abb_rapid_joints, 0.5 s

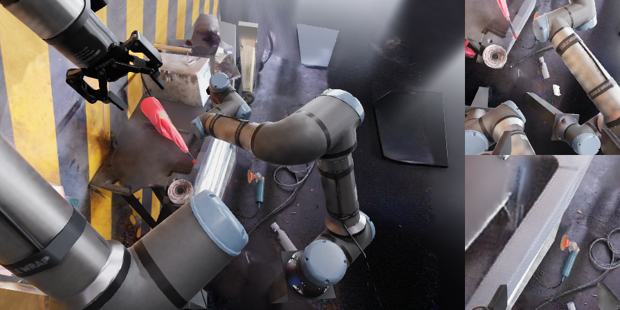R joints -54 -121 -91 -44 80 20, 686 22 980, 30 -1 -95, 24 -97 8, 87. L joints -51 -72 -48 -157 71 28, 241 163 1530, 11 -33 -94, 19 -92 34, 87. Camera -126 5 1850, 57 -2 -82, -6 -100 -2
T_ROB_R: MoveAbsJ [-54.3,-121.0,-90.6,-44.2,79.6,19.7], vmax, fine, tool0;
T_ROB_R: g_MoveTo 86.8;
T_ROB_L: MoveAbsJ [-51.1,-72.0,-47.9,-157.4,71.4,27.8], vmax, fine, tool0;
T_ROB_L: g_MoveTo 87.0;

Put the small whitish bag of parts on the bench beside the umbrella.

T_ROB_R: MoveAbsJ [-67.4,-138.6,-84.8,-35.3,80.0,6.1], vmax, fine, tool0;
T_ROB_R: g_MoveTo 87.2;
